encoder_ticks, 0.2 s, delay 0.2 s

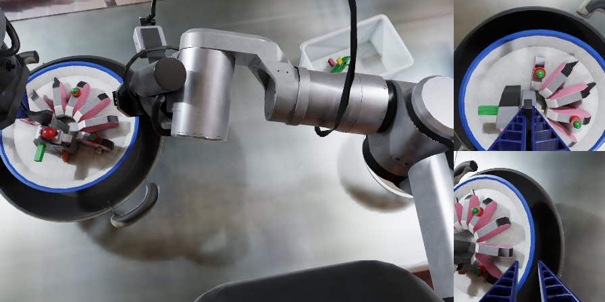R joints -88 -29 60 -88 -62 68 -15, 475 113 211, 46 41 -79, 16 -91 -37, 24. L joints -95 64 -77 -68 92 91 -11, 483 317 222, 6 19 -98, 96 -29 1, 8. Camera 155 11 838, 30 -5 -95, -17 -99 0
1043,1718,2731,1046,1344,2823,1874,24,968,2781,1172,1275,3095,3085,1919,8

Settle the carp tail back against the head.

1043,1718,2731,1046,1344,2823,1874,24,953,2772,1155,1236,3064,3096,1874,0
